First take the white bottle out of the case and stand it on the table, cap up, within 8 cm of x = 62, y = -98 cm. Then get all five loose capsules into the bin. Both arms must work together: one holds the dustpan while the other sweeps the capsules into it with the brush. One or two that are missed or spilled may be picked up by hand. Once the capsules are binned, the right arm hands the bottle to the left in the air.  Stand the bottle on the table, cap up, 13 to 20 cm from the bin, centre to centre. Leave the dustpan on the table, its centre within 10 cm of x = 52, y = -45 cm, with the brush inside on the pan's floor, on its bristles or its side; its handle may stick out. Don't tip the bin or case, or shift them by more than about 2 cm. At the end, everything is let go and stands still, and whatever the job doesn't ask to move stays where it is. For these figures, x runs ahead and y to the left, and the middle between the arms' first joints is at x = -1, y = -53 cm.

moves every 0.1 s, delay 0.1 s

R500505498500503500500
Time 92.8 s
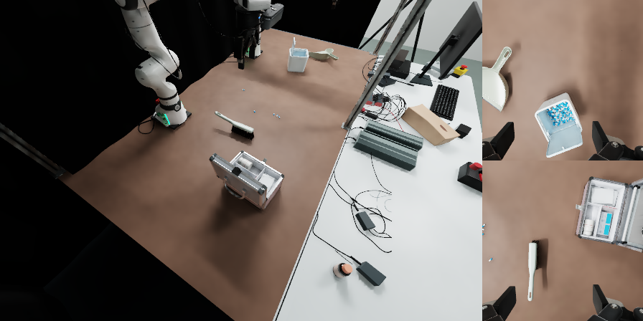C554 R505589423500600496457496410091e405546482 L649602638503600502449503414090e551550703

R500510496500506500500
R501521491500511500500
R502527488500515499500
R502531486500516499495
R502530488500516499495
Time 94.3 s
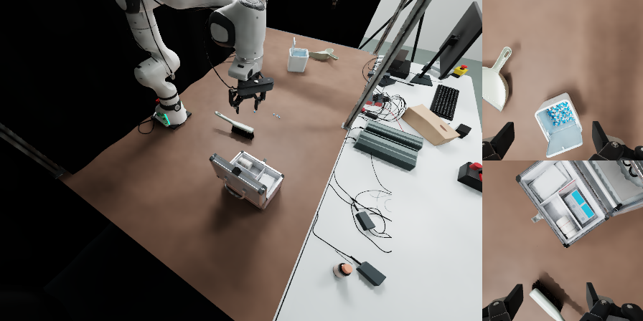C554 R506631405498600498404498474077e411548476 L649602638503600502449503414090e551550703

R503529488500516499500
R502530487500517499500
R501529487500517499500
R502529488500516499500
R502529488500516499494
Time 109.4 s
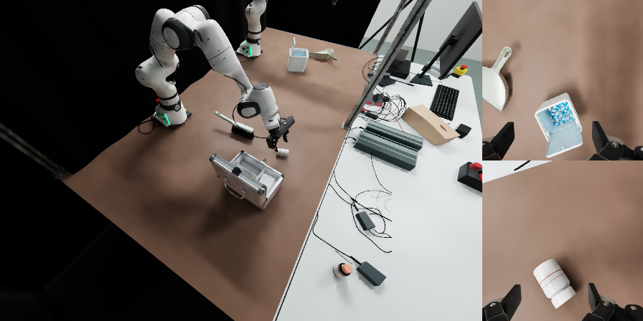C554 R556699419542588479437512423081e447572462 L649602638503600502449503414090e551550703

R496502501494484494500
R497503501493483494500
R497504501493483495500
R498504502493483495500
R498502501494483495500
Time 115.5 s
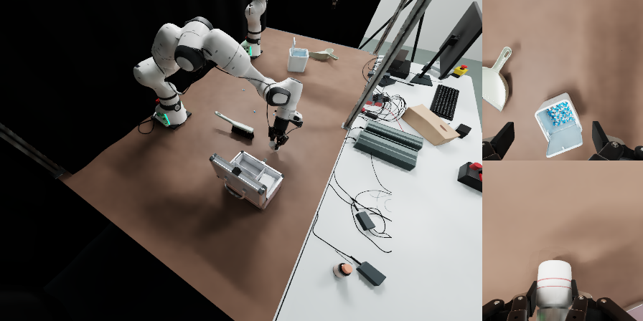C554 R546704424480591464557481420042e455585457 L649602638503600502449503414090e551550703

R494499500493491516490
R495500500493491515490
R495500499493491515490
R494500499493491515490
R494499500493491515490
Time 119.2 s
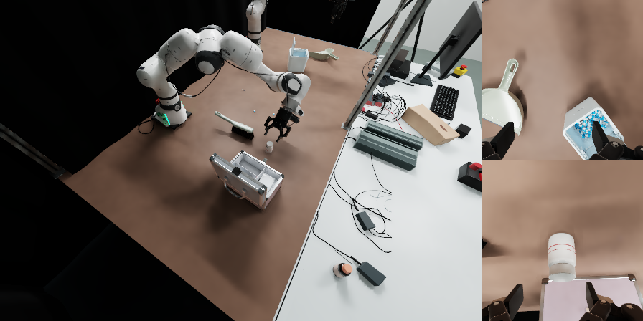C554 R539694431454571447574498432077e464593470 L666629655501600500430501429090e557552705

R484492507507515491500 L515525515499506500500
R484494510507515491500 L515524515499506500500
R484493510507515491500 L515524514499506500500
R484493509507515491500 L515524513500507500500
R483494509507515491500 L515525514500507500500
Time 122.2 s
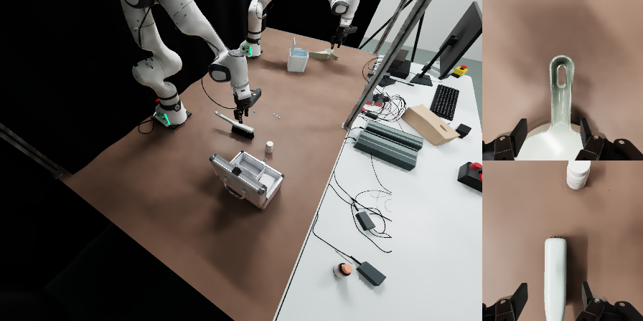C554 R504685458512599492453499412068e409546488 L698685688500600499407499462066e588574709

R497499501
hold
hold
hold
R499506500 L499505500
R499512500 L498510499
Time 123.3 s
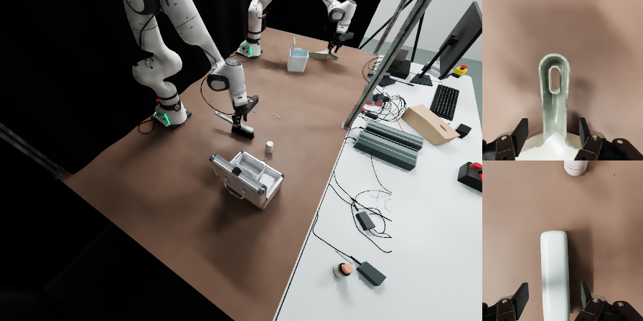C554 R502697459514599492449500414064e415548480 L696696687500600500407500463060e590577708

R501518499 L501515500
R502510500500501500460 L501509499500500500460
R501506501499501500460 L500505500500500500460
R501501500499500500460 L501501500500500500460
R500501499500500500460 L500500500500500500460
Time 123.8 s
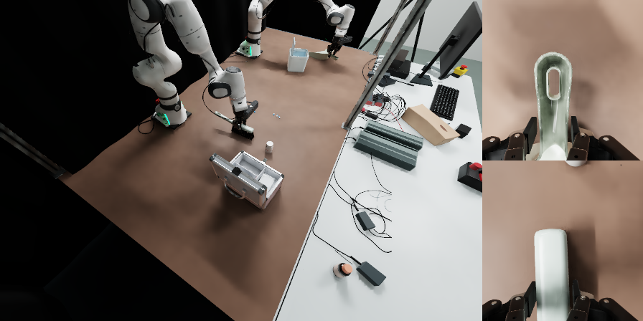C554 R502704459514599492449500414042e421551474 L696702688500600500407500463039e592579708

R500500499500500500463 L500501500500500500466
R500500500500500500463 L500501500500500500468
R500499500500500500463 L500497499500500500468
R500497500 L500494500500500500468
R500490500 L499481500
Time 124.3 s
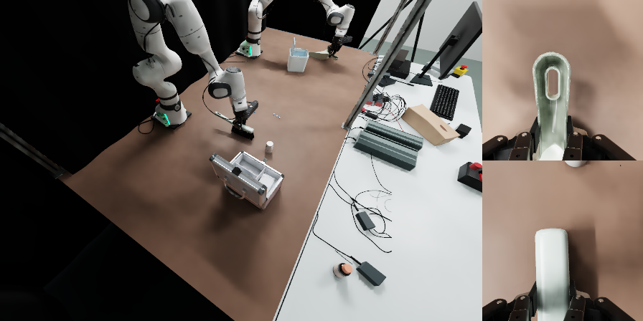C554 R502704459514599492449500414038e421551474 L697701688500600500407500463033e592579708

R500483500 L498471500
R499483500 L498472499
R498489501 L498482499
R498496500 L499495499
R499498499 L499498499
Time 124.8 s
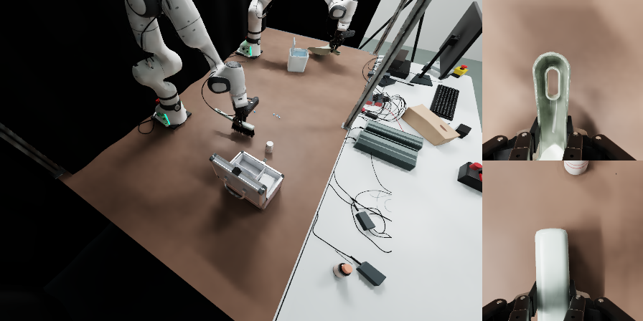C554 R503698459514599492449500414038e417549479 L696691688501600500407501463033e589575709

L499498499
L499498499
hold
hold
hold
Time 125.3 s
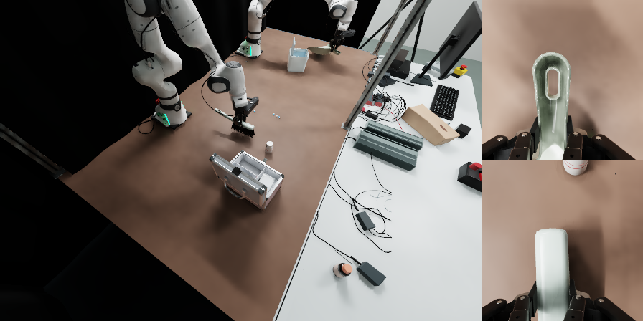C554 R503698459514599492449500414038e417549479 L696691687500600500407500463033e588574709

hold
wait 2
L499496497
L498492493
L496484486
L494479480
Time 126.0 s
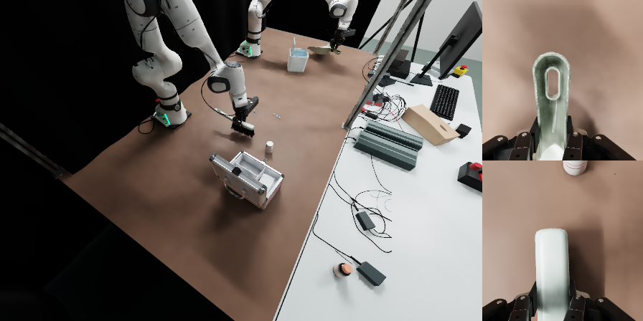C554 R502698459514599492449500414038e416549479 L696687685500600499407500463033e587573708

L494476477500498500490
L495477479
L496479479500497500490
L495479478500496500490
L495479476500495500490
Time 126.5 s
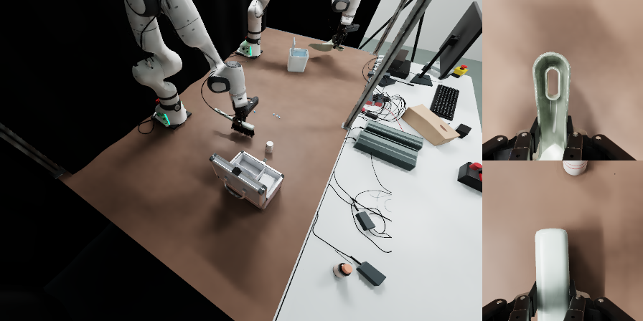C554 R502698459514599492449500414038e416549479 L693676674500600499408500460033e584570705

L495479477501494500490
L496481476501493500490
L495481476501493500490
L495482476501491500490
L495482476501490500490
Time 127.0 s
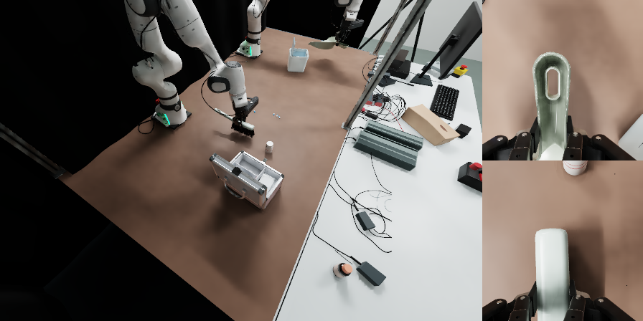C554 R502698459514599492449500414038e416549479 L690665659500600499415500448032e581568701

L494485474500489500490
L494486473500487500490
L493488473501486500490
L492489472501486500490
L491493471501484500490
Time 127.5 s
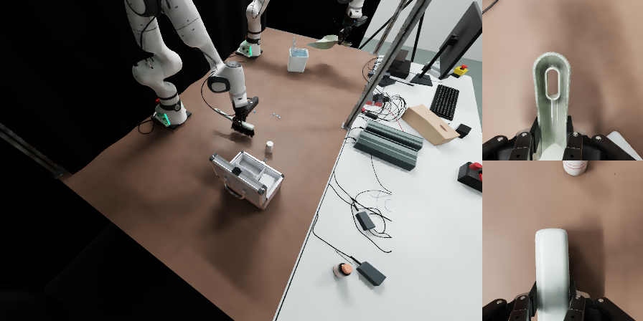C554 R502698459514599492449500414038e416549479 L685657644500600499429500429032e579568696

L491496472500483500490
L490497472500483500490
L489498472501483500490
L487501472501483500490
L486503472501482500490
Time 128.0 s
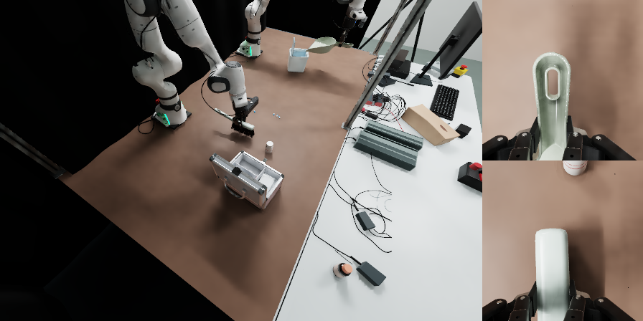C554 R502698459514599492449500414038e416549479 L679656629500600499455500411032e577569690

L486505473500483500490
L486505474500483499490
L485507474500483499490
L483509475501484499490
L483510475500485500490
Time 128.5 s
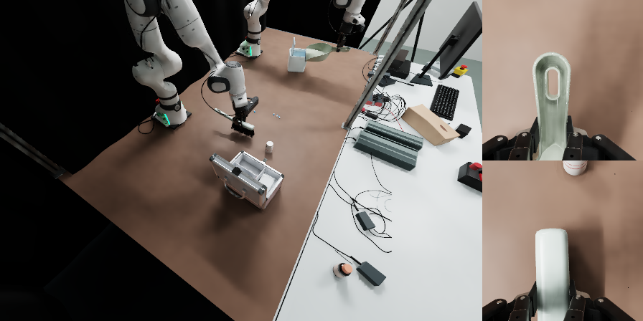C554 R502698459514599492449500414038e416549479 L671658616500600500483500401032e575570685

L484510476500485500490
L483511477500486499490
L482511477501487499490
L481512477500487499490
L483512479500487499490
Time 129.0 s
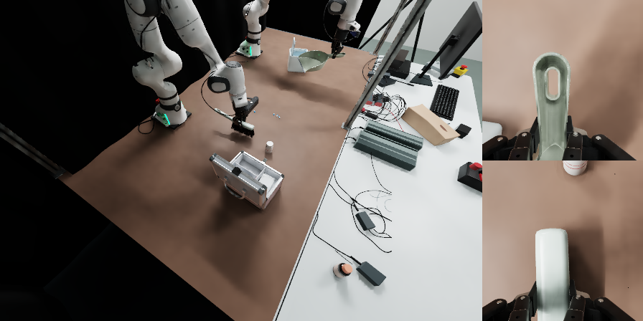C554 R502698459514599492449500414038e416549479 L661664603500600500509500400032e572570680

R500500501 L482513479500487499490
R500501502500501500490 L481513478501488499490
R502501508500505500490 L481513478500489499490
R504500513500508500490 L482513480500489499490
R506500518500510500490 L482514481500489499490
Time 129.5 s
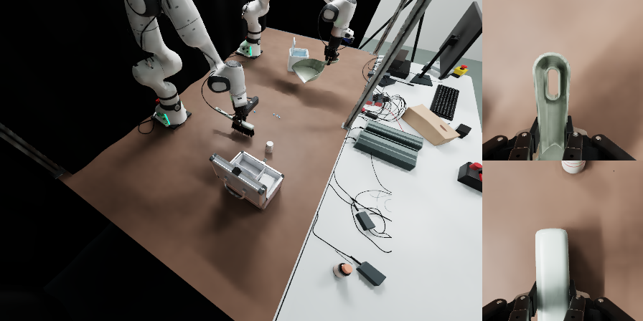C554 R503698461514599491445500417038e417549479 L650670592501600500531500405032e569572675

R506501518500512500490 L481513479501490499490
R506501519499512500490 L480514478501491499490
R506502520500511501490 L482514479500491499490
R506501519500512501490 L483514480500491499490
R507501518500512501490 L482514481500492499490
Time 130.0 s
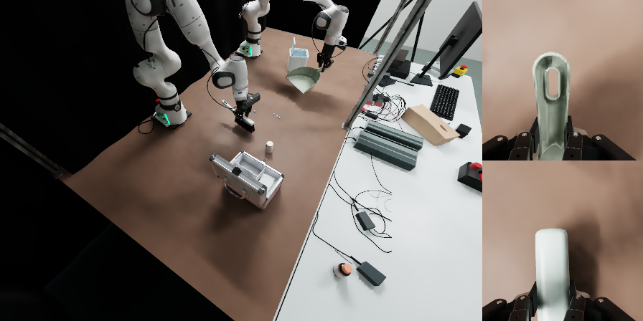C554 R506698472511599489426501432038e418549482 L638678580501600501549500413032e566575669

R506502519499512500490 L480514479501492498490
R506502519499512500490 L481514479501492498490
R506502519500512500490 L482514480501493498490
R507501519500512501490 L483514480500494499490
R507501519500511501490 L483514480501495498490
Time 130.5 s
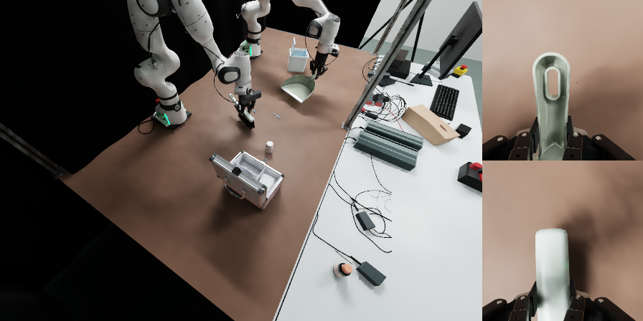C554 R508698482509599487414501449038e421550483 L628685570502600502559500419032e563578663

R507502519500511501490 L481514479501495498490
R506502519499512500490 L482514478501496497490
R506502517499511500490 L485512480501497498490
R504501511499507500490 L492508487501498498490
R504501509500507501490 L494508490
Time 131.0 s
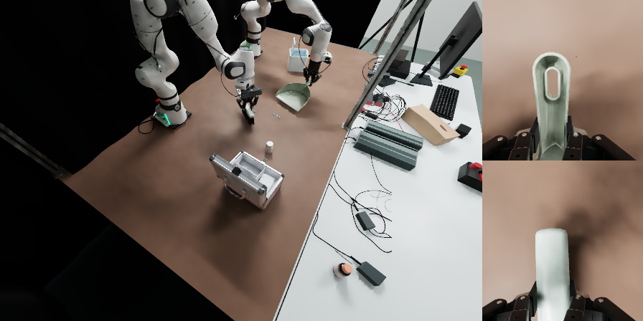C554 R511698492506599485406501467038e424551485 L618692560504600504564500423032e560584657

R504502510500508501490 L495508491501499498490
R505501514500507501490 L493510490
R503501507500504500490 L496506494
R502502503500503500490 L500504497
R501504503500503500490 L501505497
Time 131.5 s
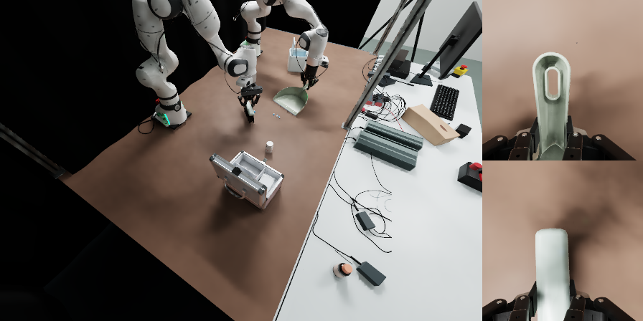C554 R512698496504599485403500478038e426552486 L615696556505600505565500424032e559588654

R502504505500503500490 L498508496
R503503504499503500490 L498508496
R503502502 L499505497
R502504502 L499506497
R501505500 L498508497
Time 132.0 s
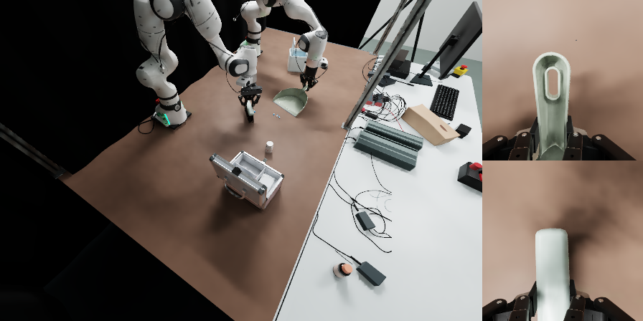C554 R513700499503599485402500481038e428553486 L614699555505600505565500424033e559589653

R501505499 L499506497
R502502499 L500503498
hold
hold
hold
hold
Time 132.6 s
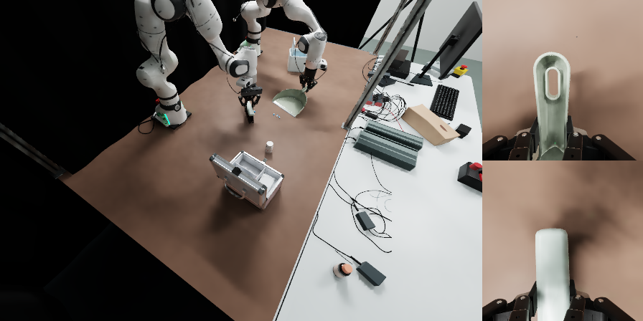C554 R513700499503599484402500481038e429553485 L614700555505600505565500424033e559590652

hold
hold
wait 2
R500504501
R501507502
R506510504500501500490
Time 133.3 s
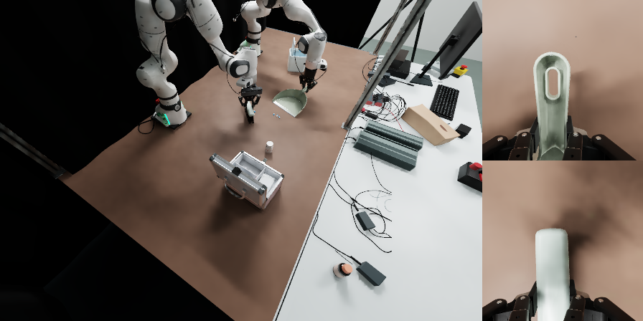C554 R513701499503599484402500481038e430554485 L614700555506600505565500424033e558590652

R511510504
R520506505
R525502505
R529502506
R529502505
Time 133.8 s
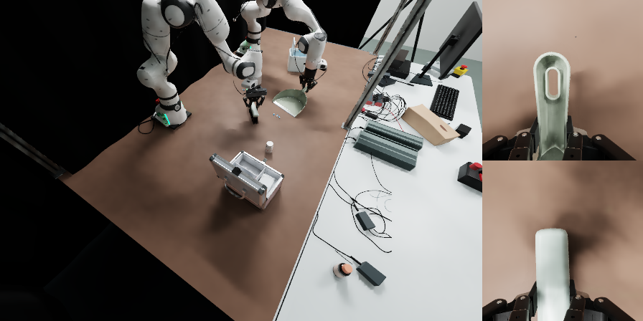C554 R523704502503599484402500482038e438559484 L614700555506600505565500424033e558590652

R529502505
R529502505
R529502505
R529502505
R529502506
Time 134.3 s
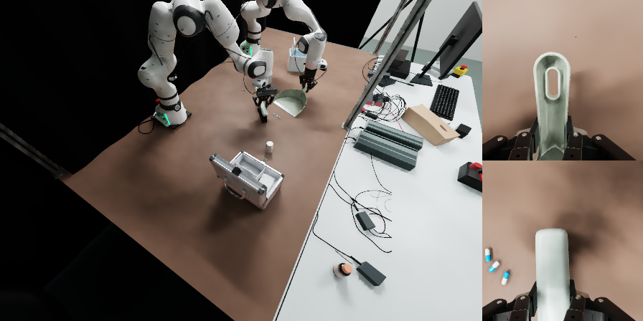C554 R537704504503599483402500482038e446565483 L614700555506600505565500424033e558590652

R528502506
R528502506501498501490
R528502506501496501490
R528502507501489501490
R528502509500483501490
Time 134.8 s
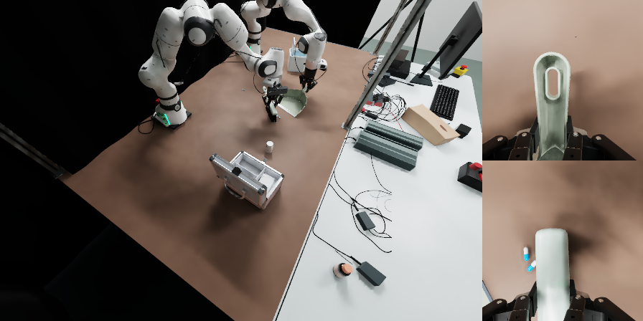C554 R553704507504599484404500474038e455574484 L614700555506600505565500424033e558590652

R527502511501482500490
R526502512501482500490
R524502514501482500490
R524502515500482501490
R522501517500486501490
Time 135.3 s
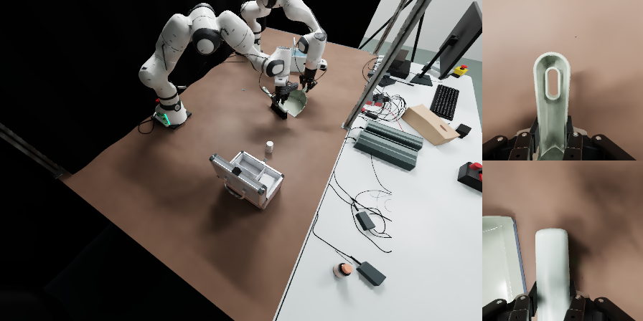C554 R566704513509599486418499442038e461582485 L614700555506600505565500424033e558590652

R521500516501490500490
R518499515501494500490
R517497514
R519498518
R520500520
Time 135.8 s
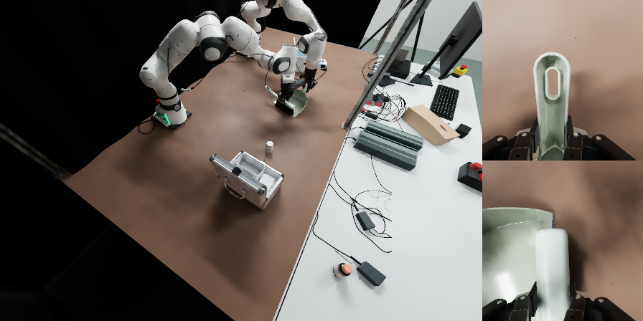C554 R575703519510599486424499435038e465588488 L614700555506600505565500424033e558590652

R514495515
R507487507
R491480499
R478476495
R469479493
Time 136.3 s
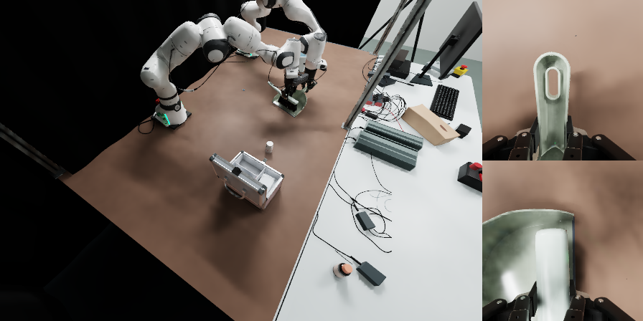C554 R578698523510599486424499435038e466590491 L614700555506600505565500424033e558590652

R469482494
R471485495
R473485496
R482489497
R485492498
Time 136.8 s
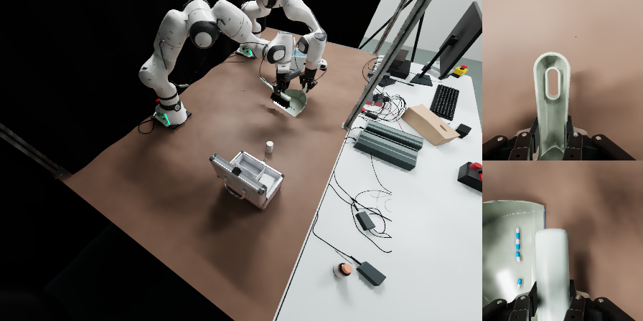C554 R563688519510599486424499435038e455574487 L614700555506600505565500424032e558590652

R486494499
R485491498
R488491498
R491495499
R493497500
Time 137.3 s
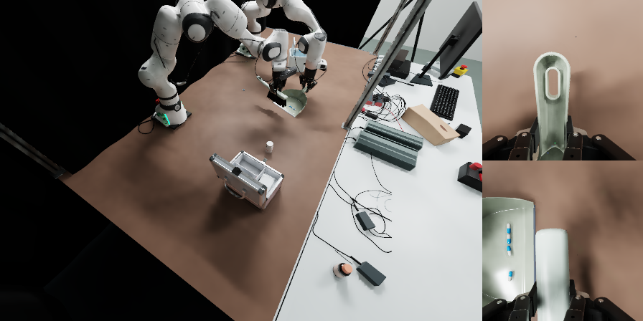C554 R557686518510599487424499435038e450568486 L614700555506600505565500424033e559590652

R493495500
R492494500
R492495499
R493496499
R496497500
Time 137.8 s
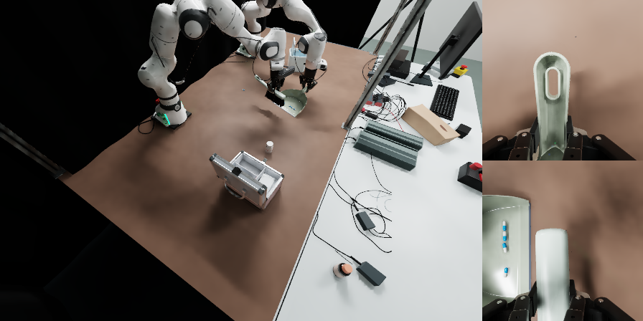C554 R554684517510599487424499435038e448566486 L614700555506600505565500424032e559590652

R498498501
R499499502
hold
hold
hold
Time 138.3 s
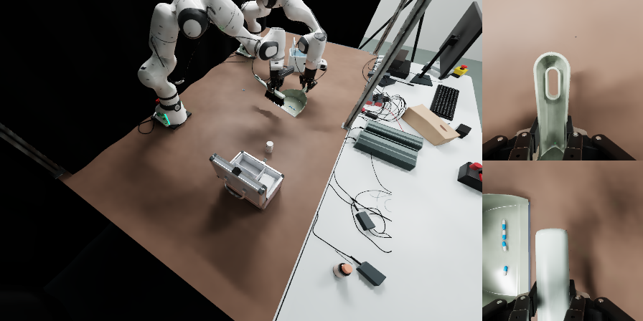C554 R554684518510599487424499435038e447565486 L614700555506600505565500424032e559590652

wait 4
R495501504500502500490 L500495500499500502490
R490502508 L499491500498500504490
R482504515500504500490 L494489504497502504490
R477505519500506500490 L488492507498504503490
R475505521500506500490 L480497510499505502490
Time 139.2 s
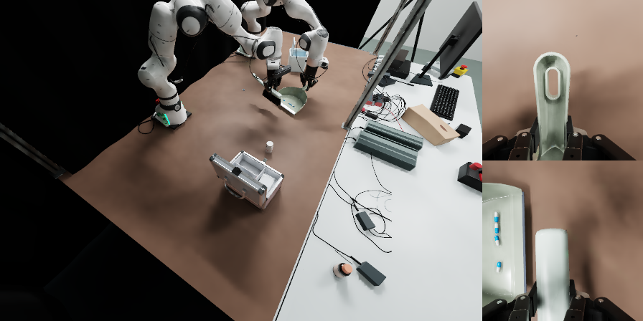C554 R547685523509599487420499439038e444563487 L611697556501600502563501422032e559586655

R476505520500506499490 L479499511499506501490
R476505519500506499490 L480500512499506500490
R476506519499506500490 L480500512499506500490
R476506520499506500490 L480500511500506500490
R477505520500506500490 L481500512500506499490
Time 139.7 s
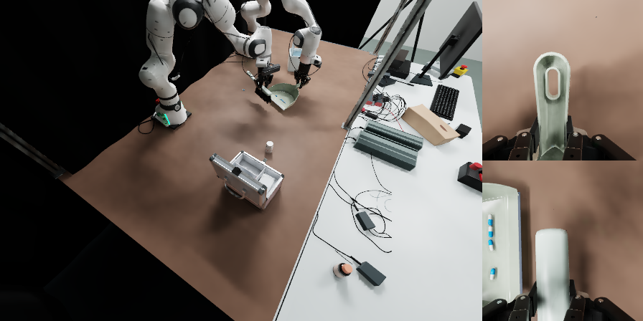C554 R534688534508599486414499449038e440560492 L600696562500600501554501416032e555577660

R476506519500506500490 L481500512500506499490
R476505519500506500490 L480499512499506500490
R476505520500506500490 L480500511500507500490
R476505520500506499490 L480500511500507500490
R477505520500506499490 L480500511500506500490
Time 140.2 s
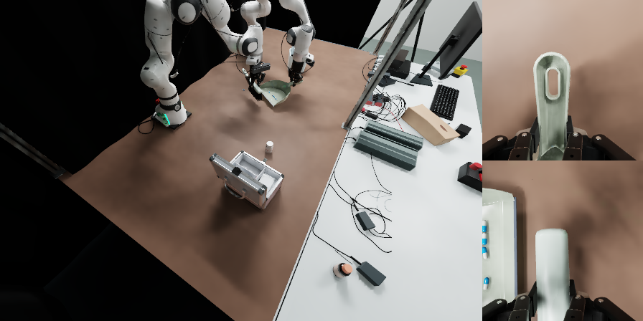C554 R521691544506599486409499458038e436558497 L590696568500600502543502410032e551570664

R477506520500506500490 L481499512499506500490
R477506520500506500490 L481499512499506499490
R476505520499506500490 L480499511499506499490
R476505520499506499490 L479500511500506499490
R476505520500506499490 L480500511500506500490
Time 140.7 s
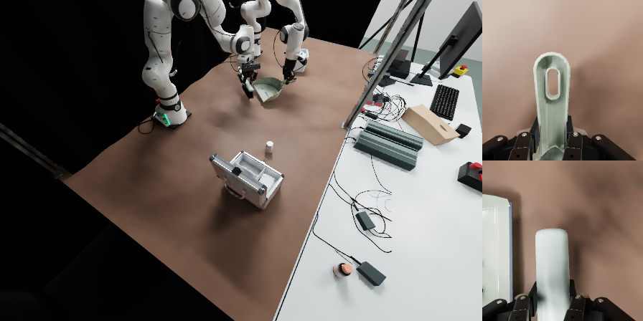C554 R508694555504599485405499469038e434557501 L579696575501600501533501405032e547564669

R477506519500506500490 L481499511500507500490
R477506520500506500490 L481499511499507500490
R477505521500506500490 L481499511499506500490
R476506520500506500490 L479500511500506500490
R483509514500504500490 L485503508500505497490
